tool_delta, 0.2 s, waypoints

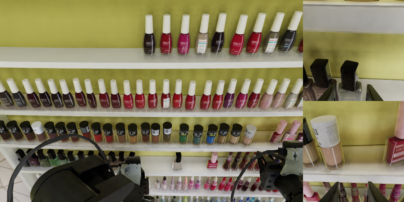R 316 488 351, -8 20 98, 100 4 8, 29. L -69 580 385, -5 13 99, 100 0 5, 33. Camera 503, -1 63 78, 100 1 0

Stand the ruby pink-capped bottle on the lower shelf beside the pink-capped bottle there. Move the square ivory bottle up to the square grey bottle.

R537523495507507496501 L518510479500501497501
